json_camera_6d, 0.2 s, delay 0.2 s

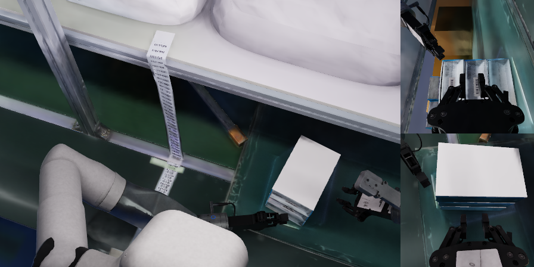R 344 149 1175, -59 -11 80, 48 -84 24, 23. L 202 212 1232, 100 -8 4, 0 43 90, 19. Camera 1279, 0 -43 -90
{"right": {"position": [0.344, 0.149, 1.175], "rotation": [-0.648, -0.525, -0.552, 0.483, -0.844, 0.235], "gripper": 0.023}, "left": {"position": [0.202, 0.212, 1.232], "rotation": [0.092, 0.898, -0.429, -0.003, 0.431, 0.902], "gripper": 0.019}}

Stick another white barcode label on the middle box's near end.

{"right": {"position": [0.344, 0.149, 1.175], "rotation": [-0.647, -0.525, -0.553, 0.484, -0.843, 0.234], "gripper": 0.024}, "left": {"position": [0.192, 0.221, 1.216], "rotation": [0.084, 0.899, -0.430, -0.003, 0.432, 0.902], "gripper": 0.059}}
